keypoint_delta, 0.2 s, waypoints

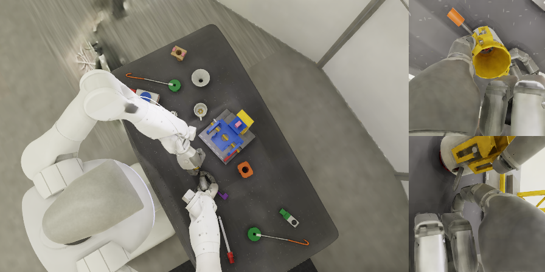R -9 1288 47, -37 45 81, -39 -87 31, 0, tips -41 -94 187, -39 -97 187, -23 -77 97, -4 -81 91, 15 -88 82. L -48 1222 91, 31 94 15, 44 -1 -90, 67, tips -52 61 200, -52 143 199, -21 75 100, -1 76 94, 18 83 84. Camera 1322, 0 99 16, 100 0 0

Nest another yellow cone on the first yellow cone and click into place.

R499501502499500499499500500t500500500 L500501500481500538519499462t500500500i500499500
